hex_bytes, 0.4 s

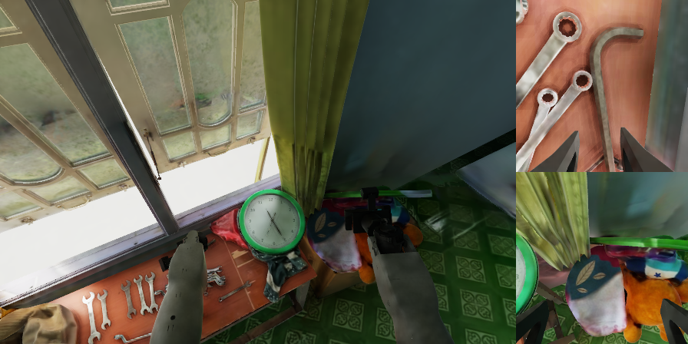R 337 719 449, 7 60 80, 99 -14 2, 89. L -269 944 387, -33 92 19, -46 -33 83, 32. Base. Camera 1002, 0 76 65, 100 0 0

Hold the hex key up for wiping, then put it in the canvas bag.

8008008008008008000337D580487F8DE7E477EA5D800800800
